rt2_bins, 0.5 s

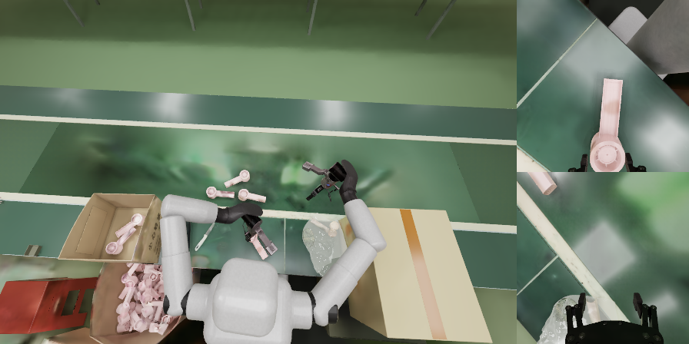R 505 -305 136, -7 28 -96, 73 -64 -24, 71. L 277 6 84, -12 -3 -99, -68 73 6, 56. Camera 72 -28 1256, 44 2 -90, 5 -100 0

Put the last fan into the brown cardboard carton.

0 128 128 128 128 128 128 0 114 123 124 120 133 112 51
